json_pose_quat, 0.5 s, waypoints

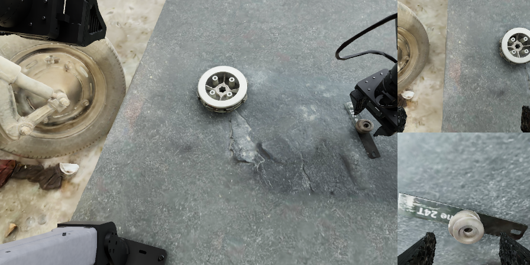R 356 -211 39, -3 0 -100, -76 -65 2, 55. L 273 263 311, 46 0 -89, 1 -100 0, 94. Camera 53 0 568, 37 20 -91, 24 -96 -11
{"right": {"position": [0.356, -0.211, 0.039], "rotation": [0.007, 0.909, -0.417, -0.012], "gripper": 0.055}, "left": {"position": [0.273, 0.263, 0.311], "rotation": [0.002, -0.971, -0.003, -0.239], "gripper": 0.094}}

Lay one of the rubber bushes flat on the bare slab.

{"right": {"position": [0.357, -0.213, 0.029], "rotation": [0.003, 0.907, -0.421, -0.006], "gripper": 0.043}}
